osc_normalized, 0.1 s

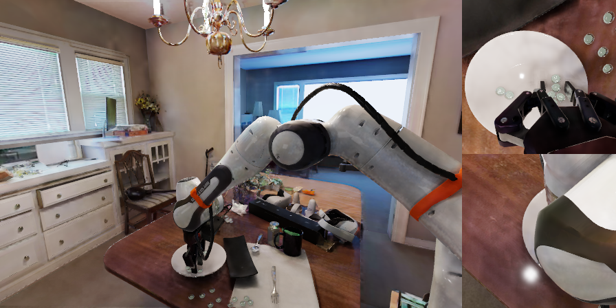R 688 9 30, -8 -3 -100, -34 94 0, 42. Camera 123 515 621, 61 -77 -20, -78 -62 0

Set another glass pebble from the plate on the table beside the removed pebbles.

[0.002, -0.002, -0.001, 0.000, 0.000, 0.000, 0.06]
